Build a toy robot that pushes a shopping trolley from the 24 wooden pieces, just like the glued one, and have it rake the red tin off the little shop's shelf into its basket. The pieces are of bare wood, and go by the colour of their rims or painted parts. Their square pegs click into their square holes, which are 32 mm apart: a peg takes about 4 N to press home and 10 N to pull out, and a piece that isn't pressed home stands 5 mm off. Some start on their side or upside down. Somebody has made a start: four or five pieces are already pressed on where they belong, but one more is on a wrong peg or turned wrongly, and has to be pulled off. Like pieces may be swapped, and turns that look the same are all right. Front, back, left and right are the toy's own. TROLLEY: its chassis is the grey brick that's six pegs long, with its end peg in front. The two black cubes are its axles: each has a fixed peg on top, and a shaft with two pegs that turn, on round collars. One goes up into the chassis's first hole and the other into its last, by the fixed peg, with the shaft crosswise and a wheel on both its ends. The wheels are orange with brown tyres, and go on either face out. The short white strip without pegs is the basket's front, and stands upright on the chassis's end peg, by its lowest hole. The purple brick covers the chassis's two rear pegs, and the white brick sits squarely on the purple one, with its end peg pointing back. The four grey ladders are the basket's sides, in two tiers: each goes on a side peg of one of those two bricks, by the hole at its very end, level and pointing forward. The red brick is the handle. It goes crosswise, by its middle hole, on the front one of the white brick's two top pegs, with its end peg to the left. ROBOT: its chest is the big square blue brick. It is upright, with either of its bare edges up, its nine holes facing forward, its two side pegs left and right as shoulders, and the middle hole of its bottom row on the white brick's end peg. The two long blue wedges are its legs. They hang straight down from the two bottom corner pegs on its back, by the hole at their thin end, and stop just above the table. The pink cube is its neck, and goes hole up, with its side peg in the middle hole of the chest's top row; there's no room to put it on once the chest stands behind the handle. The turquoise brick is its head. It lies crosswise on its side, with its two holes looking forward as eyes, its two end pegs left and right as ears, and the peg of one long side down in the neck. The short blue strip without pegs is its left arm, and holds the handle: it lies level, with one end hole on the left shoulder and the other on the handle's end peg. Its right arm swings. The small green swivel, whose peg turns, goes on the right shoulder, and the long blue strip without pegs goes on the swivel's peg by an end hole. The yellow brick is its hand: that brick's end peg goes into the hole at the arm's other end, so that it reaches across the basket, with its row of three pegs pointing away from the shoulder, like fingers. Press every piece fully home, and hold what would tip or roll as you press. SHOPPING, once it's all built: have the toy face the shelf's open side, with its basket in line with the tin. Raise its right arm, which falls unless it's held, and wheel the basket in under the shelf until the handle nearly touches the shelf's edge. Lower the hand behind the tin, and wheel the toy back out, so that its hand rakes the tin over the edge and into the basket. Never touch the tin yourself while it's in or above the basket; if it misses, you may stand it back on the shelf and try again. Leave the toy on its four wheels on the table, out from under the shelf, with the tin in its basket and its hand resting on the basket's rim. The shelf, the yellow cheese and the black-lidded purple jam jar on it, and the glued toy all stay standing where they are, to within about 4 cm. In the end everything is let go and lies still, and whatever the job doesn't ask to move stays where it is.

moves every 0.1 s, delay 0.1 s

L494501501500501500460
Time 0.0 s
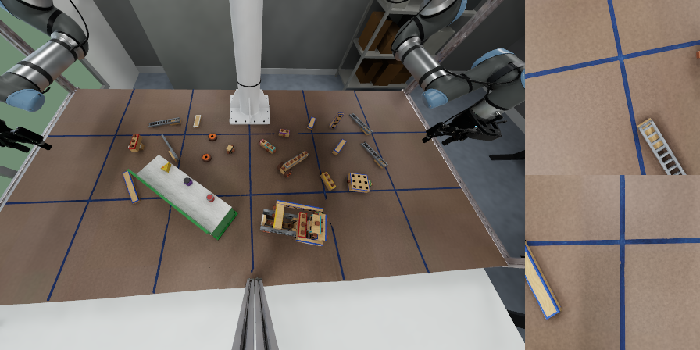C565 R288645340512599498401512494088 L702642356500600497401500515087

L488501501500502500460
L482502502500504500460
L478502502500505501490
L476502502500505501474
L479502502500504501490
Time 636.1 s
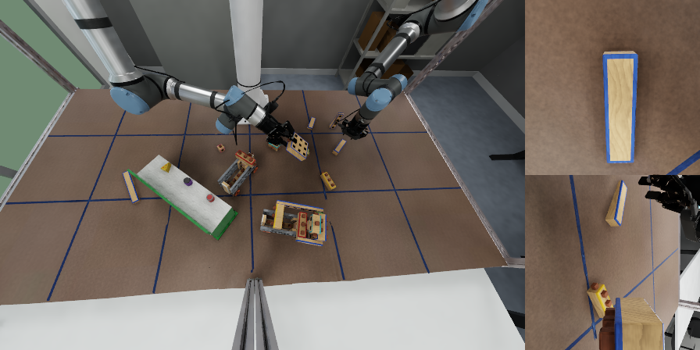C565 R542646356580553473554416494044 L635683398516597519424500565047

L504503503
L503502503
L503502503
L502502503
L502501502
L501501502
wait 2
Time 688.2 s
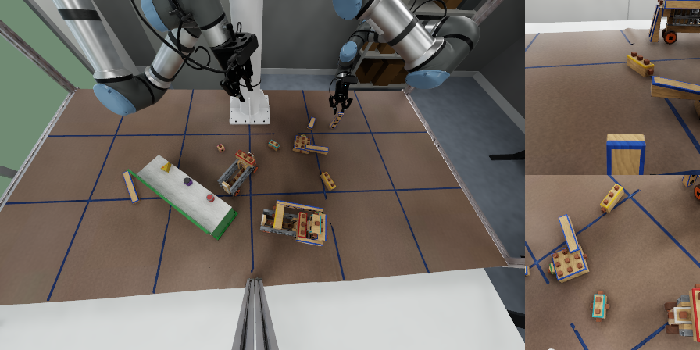C565 R492606380536593495448516416054 L626677433492550414400500509042

L499502494
L499502495
L499502496
L499502496
L499502496
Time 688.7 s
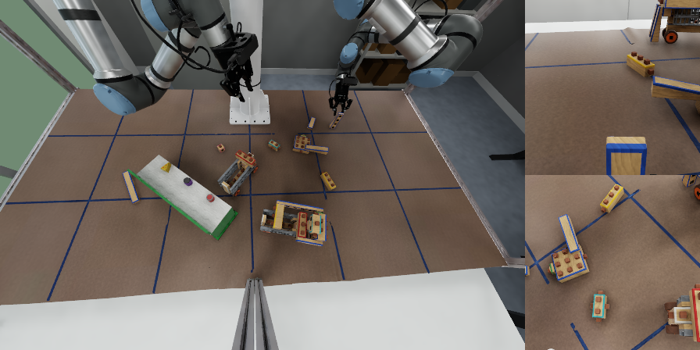C565 R492606380536593495448516416054 L626678432492550414400500509042

L499502495
L499501495
L499501495
L499501495
L499502495
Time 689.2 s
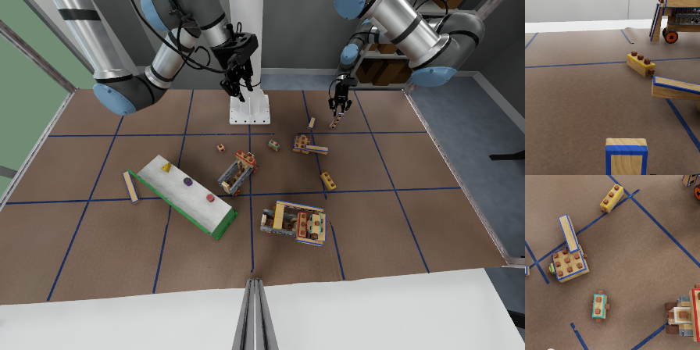C565 R492606380536593495448516416054 L626679431492550414400500509042

L499502495
L500502496
L500501497
L500500498
L499500498500501500460
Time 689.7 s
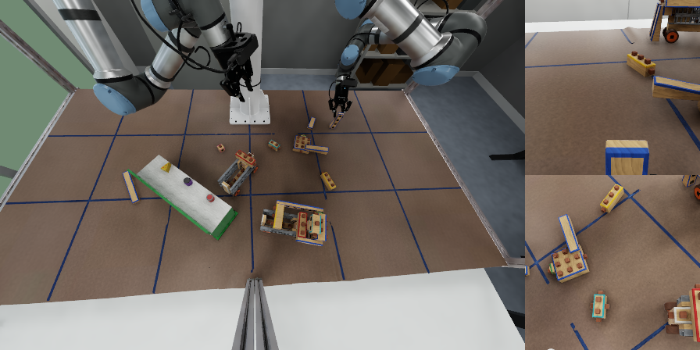C565 R492606380536593495448516416054 L626679430492550414400500509042

L499500498500501500460
L499500499500501500460
hold
L500500500500500500468
L500500500500500500469
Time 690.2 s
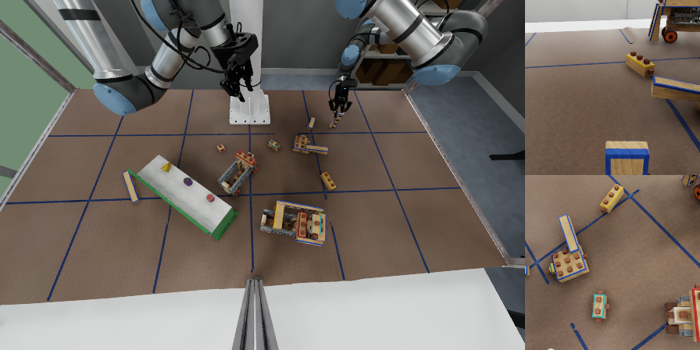C565 R492606380536593495448516416054 L626679429491550414400500510031

L500500500500500500469
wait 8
L500491500
L500483500
L500476500500495504490
L500473499499489507490
L500475498498483511490
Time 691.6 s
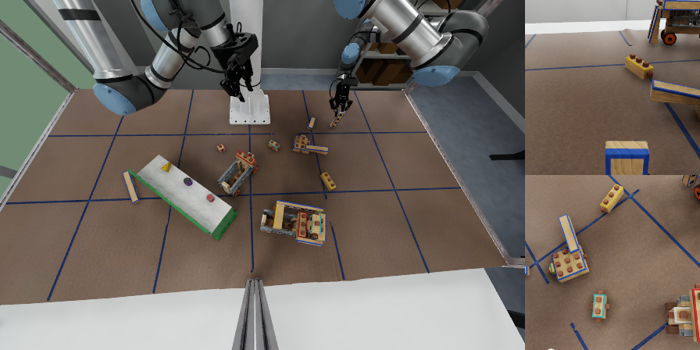C565 R492606380536593495448516416054 L626675429492550414400498508031

L499478498497478514490
L498482497496475517490
L497486496496473518490
L496488496495473519490
L495491495495473519490
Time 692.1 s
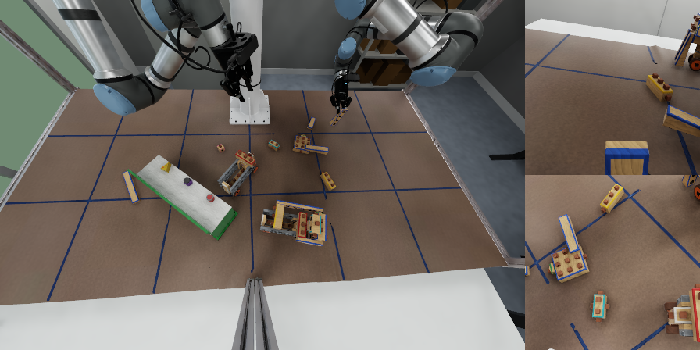C565 R492606380536593495448516416054 L625670428505547412403482485031

L495492495494473520490
L494494495494473520490
L494495494493473520490
L493496494493473520490
L493497494492473520490
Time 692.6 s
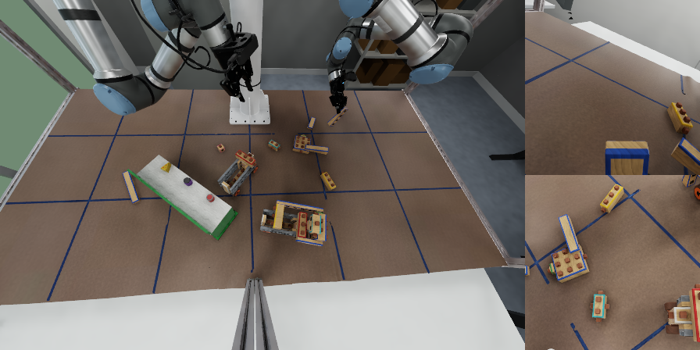C565 R492606380536593495448516416054 L623668427520544412416461462031

L493497494492474520490
L492498494492474520490
L492499494491474520490
L492499494491474520490
L492500493491474520490
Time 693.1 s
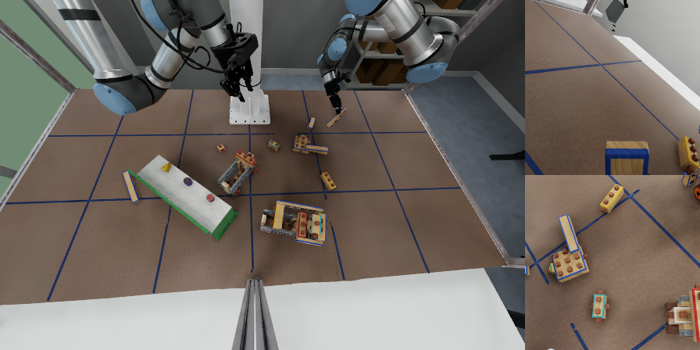C565 R492605380536593495448516416054 L621667425534542416439442446031

L491501493490474520490
L491501493490474520490
L491501493489474519490
L491502493489475519490
L491502493489475519490
